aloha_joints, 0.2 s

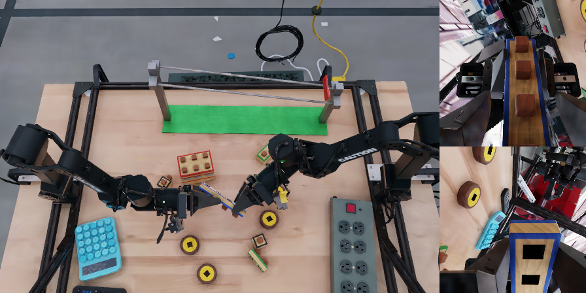R joints -5 98 41 36 -41 -125, -78 -24 150, -59 76 -26, -44 -3 90, 31. L joints -13 102 28 71 -14 116, -59 25 162, 1 -100 -4, 44 4 -90, 54. Camera -304 2 1023, 41 1 -91, 0 -100 -1
[-0.230, 1.772, 0.494, 1.237, -0.241, 2.019, 0.67, -0.088, 1.705, 0.721, 0.627, -0.711, -2.178, 0.39]

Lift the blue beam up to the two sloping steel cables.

[-0.223, 1.795, 0.520, 1.236, -0.232, 2.021, 0.66, -0.088, 1.705, 0.721, 0.627, -0.711, -2.178, 0.00]
